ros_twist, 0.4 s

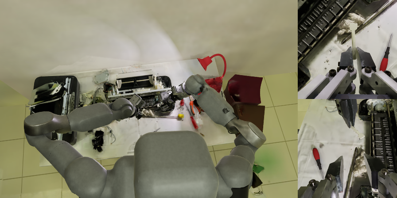R 409 -8 161, -19 66 -73, 96 29 2, 33. L 387 78 135, 19 -26 -95, -67 -74 7, 8. Camera 16 54 1423, 34 -2 -94, -2 -100 1

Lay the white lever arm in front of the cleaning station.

right_twist: {linear: {x: 0.007, y: 0.021, z: 0.000}, angular: {x: -0.06, y: 0.02, z: 0.44}}
right_gripper: {position: 0.026}
left_twist: {linear: {x: -0.010, y: -0.020, z: 0.000}, angular: {x: -0.05, y: -0.04, z: -0.48}}
left_gripper: {position: 0.000}
